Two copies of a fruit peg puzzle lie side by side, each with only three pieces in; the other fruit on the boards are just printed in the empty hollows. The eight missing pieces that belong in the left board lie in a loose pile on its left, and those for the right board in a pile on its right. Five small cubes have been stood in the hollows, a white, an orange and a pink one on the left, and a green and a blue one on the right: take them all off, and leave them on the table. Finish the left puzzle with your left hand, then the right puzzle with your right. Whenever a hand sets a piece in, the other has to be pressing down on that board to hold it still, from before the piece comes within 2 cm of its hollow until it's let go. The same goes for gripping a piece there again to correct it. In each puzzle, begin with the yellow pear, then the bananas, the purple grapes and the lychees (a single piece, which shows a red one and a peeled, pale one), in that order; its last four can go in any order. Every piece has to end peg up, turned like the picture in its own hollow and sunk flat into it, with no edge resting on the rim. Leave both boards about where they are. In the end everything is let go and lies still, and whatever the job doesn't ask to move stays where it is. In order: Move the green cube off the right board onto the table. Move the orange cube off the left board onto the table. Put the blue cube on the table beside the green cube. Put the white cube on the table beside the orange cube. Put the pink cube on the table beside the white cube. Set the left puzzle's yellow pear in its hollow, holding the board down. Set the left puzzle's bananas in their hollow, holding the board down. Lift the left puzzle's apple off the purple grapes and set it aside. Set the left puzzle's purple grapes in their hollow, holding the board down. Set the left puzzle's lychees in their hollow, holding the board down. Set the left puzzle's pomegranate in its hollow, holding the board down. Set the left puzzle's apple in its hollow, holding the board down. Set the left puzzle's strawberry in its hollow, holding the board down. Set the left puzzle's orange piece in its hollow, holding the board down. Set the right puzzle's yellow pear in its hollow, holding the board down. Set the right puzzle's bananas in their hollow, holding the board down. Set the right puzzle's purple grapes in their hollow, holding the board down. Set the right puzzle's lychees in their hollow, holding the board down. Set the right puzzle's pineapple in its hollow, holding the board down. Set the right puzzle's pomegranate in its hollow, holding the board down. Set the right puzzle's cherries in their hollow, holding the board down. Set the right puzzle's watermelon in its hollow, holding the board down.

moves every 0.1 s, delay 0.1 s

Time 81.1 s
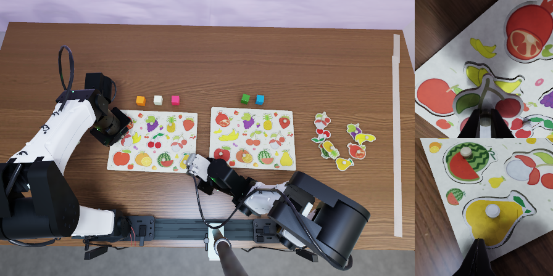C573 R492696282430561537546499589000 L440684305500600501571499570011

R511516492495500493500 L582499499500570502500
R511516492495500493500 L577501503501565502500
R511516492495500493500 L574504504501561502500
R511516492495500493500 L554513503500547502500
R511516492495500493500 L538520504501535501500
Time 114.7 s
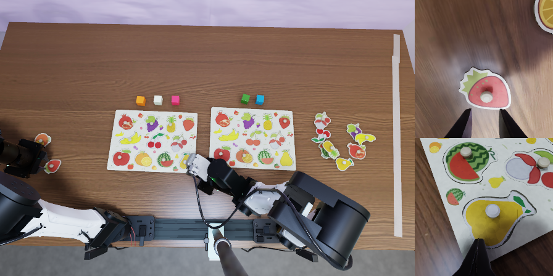C573 R492696282430561537546499589000 L375690283500600499526501596023

R511516492495500493500
R511516492495500493500 L501504500500495500500
R511516492495500493500 L502508499500490499500
R511516492495500493500 L503513499500490499500
R511516492495500493500 L502515500500492499500
R511516492495500493500 L501513501501495500500
R511516492495500493500 L499511502501497501500
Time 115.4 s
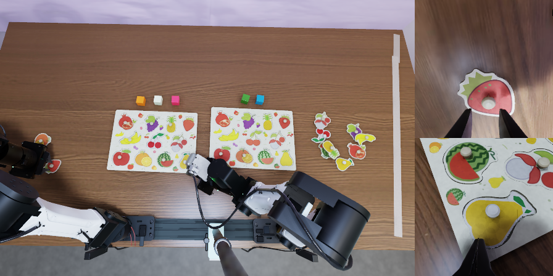C573 R492696282430561537546499589000 L376694282501600499518501598023

R511516492495500493500 L498508502
R511516492495500493500 L497506503
R511516492495500493500 L498504502
R511516492495500493500 L499502501
R511516492495500493500
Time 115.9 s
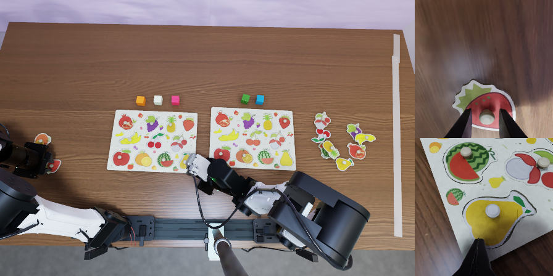C573 R492696282430561537546499589000 L376697283500600499516501599023

R511516492495500493500
R511516492495500493500
R511516492495500493500
R511516492495500493500
R511516492495500493500
R511516492495500493500 L501500500500500499483
R511516492495500493500 L501500500500500499483
R511516492495500493500 L501500500500500499492
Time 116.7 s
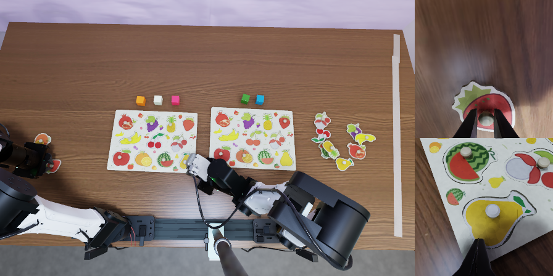C573 R492696282430561537546499589000 L375697283500600499516501599013

R511516492495500493500
R511516492495500493500
R511516492495500493500
R511516492495500493500 L500494500500500500504
R511516492495500493500 L500489500
R511516492495500493500 L500472500
R511516492495500493500 L500456501
R511516492495500493500 L506454506501505502500
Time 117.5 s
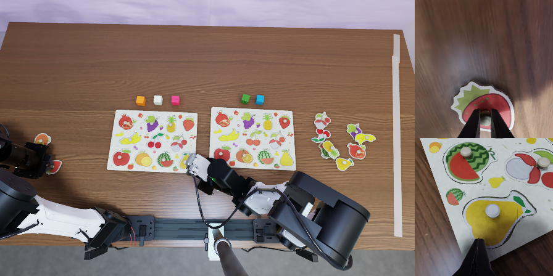C573 R492696282430561537546499589000 L376695282502600498516502599011

R511516492495500493500 L515458508502510502500
R511516492495500493500 L540473513501523501500
R511516492495500493500 L559484520501535500500
R511516492495500493500 L576490525501548501500
R511516492495500493500 L581492526502555501500
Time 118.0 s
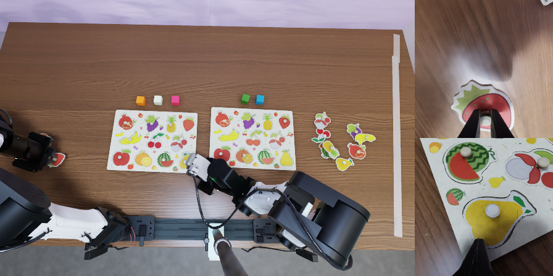C573 R492696282430561537546499589000 L388686287501600498537501593011

R511516492495500493500 L581492528503560501500
R511516492495500493500 L580492529504562501500
R511516492495500493500 L580493529504562501500
R511516492495500493500 L581493528504563501500
R511516492495500493500 L581493529505562501500
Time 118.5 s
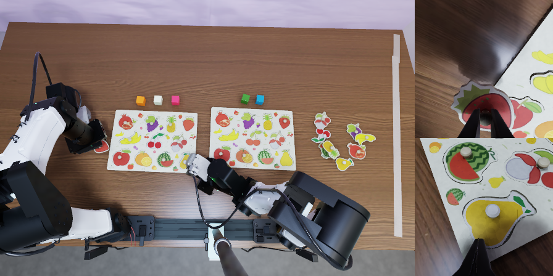C573 R492696282430561537546499589000 L426685299501600497595500532011

R511516492495500493500 L580493530505561500500
R511516492495500493500 L580494534505558500500
R511516492495500493500 L581494536505556500500
R511516492495500493500 L582494535504553500500
R511516492495500493500 L583494533504552499500
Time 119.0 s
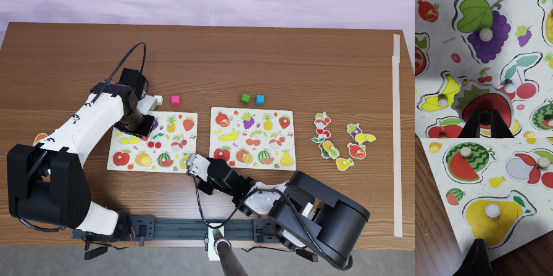C573 R492696282430561537546499589000 L456685309499600499593500464011

R511516492495500493500 L578496530503547500500
R511516492495500493500 L573498525503543500500
R511516492495500493500 L555506518502533500500
R511516492495500493500 L540513512501525500500
R511516492495500493500 L521518505501516500500
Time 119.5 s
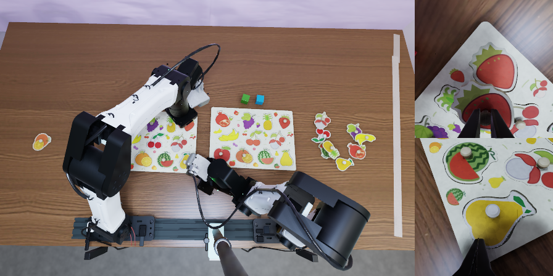C573 R492696282430561537546499589000 L485687320500600502562502422011

R511516492495500493500 L512520505502510499500
R511516492495500493500 L509513505503506498500
R511516492495500493500 L507509504503505498500
R511516492495500493500 L507505503502504499500
R511516492495500493500 L506502502502503499500
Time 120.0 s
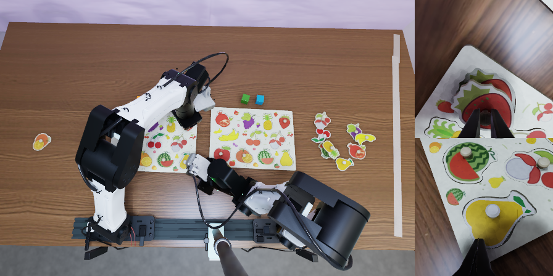C573 R492696282430561537546499589000 L487694321500600501555501417011

R511516492495500493500 L506501502502503499500
R511516492495500493500 L505500502502503499500
R511516492495500493500 L505500502502503499500
R511516492495500493500 L505500501502503499500
R511516492495500493500 L504500500501503499500
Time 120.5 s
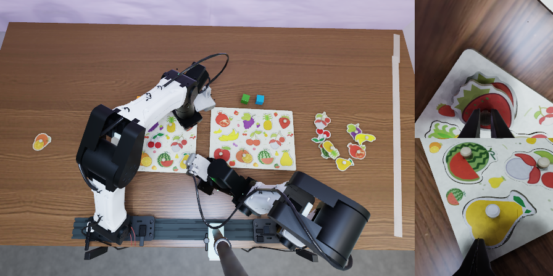C573 R492696282430561537546499589000 L488694322500600502555502417011

R511516492495500493500 L504500499
R511516492495500493500 L503499499
R511516492495500493500 L502499500
R511516492495500493500
R511516492495500493500
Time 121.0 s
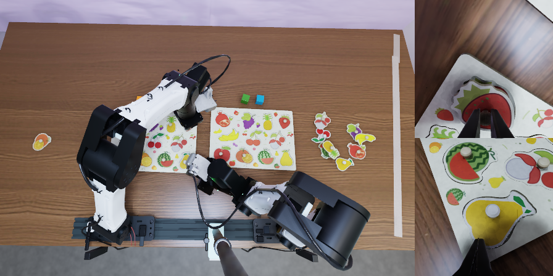C573 R492696282430561537546499589000 L488695322500600502553502415011

R511516492495500493500
R511516492495500493500 L501500500
R511516492495500493500
R511516492495500493500
R511516492495500493500
R511516492495500493500
R511516492495500493500
R511516492495500493500
R511516492495500493500
R511516492495500493500
R511516492495500493500
R511516492495500493500 L500502499
R511516492495500493500 L500504499499500501500
R511516492495500493500 L500505498
R511516492495500493500 L499507498
R511516492495500493500 L499505499
R511516492495500493500 L499504499
R511516492495500493500 L499504498
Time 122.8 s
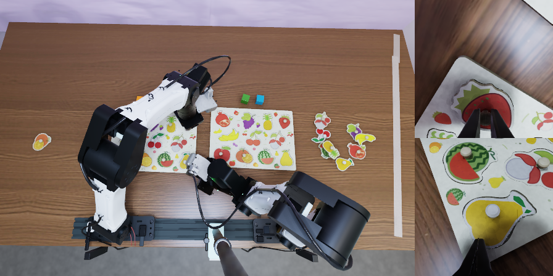C573 R492696282430561537546499589000 L489695321500600502552501415011

R511516492495500493500 L499504498
R511516492495500493500 L498504498
R511516492495500493500 L498504498
R511516492495500493500 L498503499
R511516492495500493500 L499501499
R511516492495500493500
R511516492495500493500
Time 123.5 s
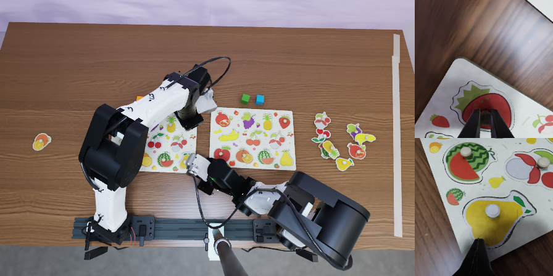C573 R492696282430561537546499589000 L489696321500600502552501415011

R511516492495500493500 L500500500499500501514
R511516492495500493500 L500500500499500501514
R511516492495500493500 L500500500500500501510
R511516492495500493500 L500497501
R511516492495500493500 L500496502
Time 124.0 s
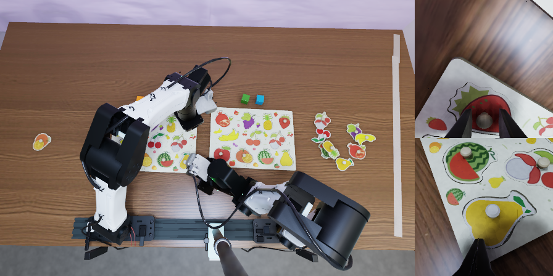C573 R492696282430561537546499589000 L489697321500600501552501415023

R511516492495500493500 L500496502
R511516492495500493500 L500490502
R511516492495500493500 L500484502
R511516492495500493500 L497469502
R511516492495500493500 L492456501
R511516492495500493500 L472458497501500499508
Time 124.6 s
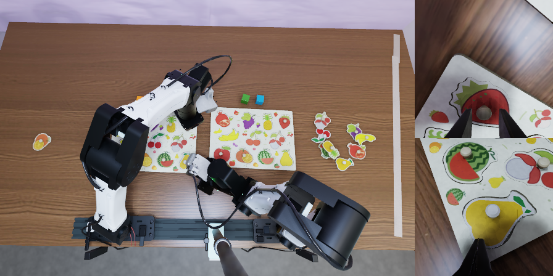C573 R492696282430561537546499589000 L489694321499600499552500415023

R511516492495500493500 L454464495502500499508
R511516492495500493500 L427478491501499499505
R511516492495500493500 L410490487
R511516492495500493500 L405496486500499500500
R511516492495500493500 L408495489502499499500
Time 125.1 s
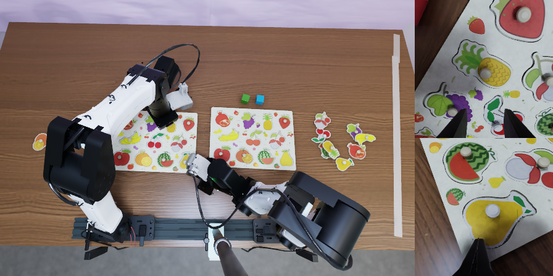C573 R492696282430561537546499589000 L466685317499600498557499418031

R511516492495500493500 L411494492504499499500
R511516492495500493500 L411495492505499500500
R511516492495500493500 L410496492505499500500
R511516492495500493500 L410497490504498500500
R511516492495500493500 L410496490504499500500
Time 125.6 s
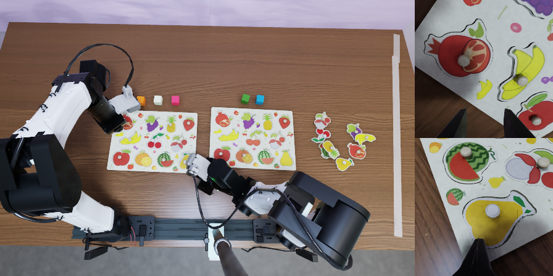C573 R492696282430561537546499589000 L428685312500600497567498426031

R511516492495500493500 L410496490503500501500
R511516492495500493500 L409496492503502501500
R511516492495500493500 L409499490501503501500
R511516492495500493500 L412502486500505500500
R511516492495500493500 L414502485499506499500
